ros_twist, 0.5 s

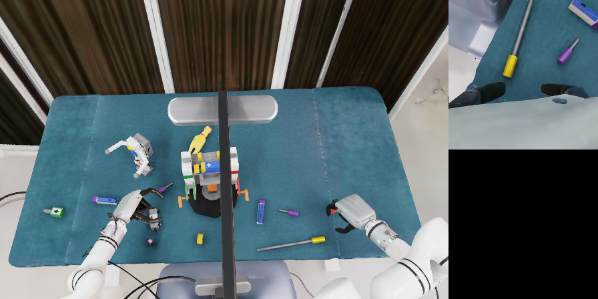R 305 -364 112, -7 47 -88, 91 38 13, 43, tips -11 94 126, -26 127 150, -24 69 86, -40 74 74, -55 78 62. L 373 183 150, 6 -85 -53, 100 3 7, 60, tips -11 85 132, 2 137 152, 10 72 83, 28 75 80, 45 79 71. Camera -43 0 1238, 49 -2 -87, -6 -100 -1

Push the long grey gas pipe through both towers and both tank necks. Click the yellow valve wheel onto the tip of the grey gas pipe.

right_twist: {linear: {x: -0.033, y: -0.013, z: -0.083}, angular: {x: 0.26, y: 0.23, z: -0.35}}
right_gripper: {position: 0.040}
right_thumb: {thumb_x: 0.000, thumb_y: 0.000, thumb_z: 0.000}
right_index: {index_x: 0.000, index_y: 0.000, index_z: 0.000}
right_middle: {middle_x: 0.000, middle_y: 0.000, middle_z: 0.000}
right_ring: {ring_x: 0.000, ring_y: 0.000, ring_z: 0.000}
right_little: {little_x: 0.000, little_y: 0.000, little_z: 0.000}
left_twist: {linear: {x: -0.078, y: -0.061, z: -0.101}, angular: {x: 0.26, y: 0.08, z: -0.16}}
left_gripper: {position: 0.057}
left_thumb: {thumb_x: 0.000, thumb_y: 0.000, thumb_z: 0.000}
left_index: {index_x: 0.000, index_y: 0.000, index_z: 0.000}
left_middle: {middle_x: 0.000, middle_y: 0.000, middle_z: 0.000}
left_ring: {ring_x: 0.000, ring_y: 0.000, ring_z: 0.000}
left_little: {little_x: 0.000, little_y: 0.000, little_z: 0.000}
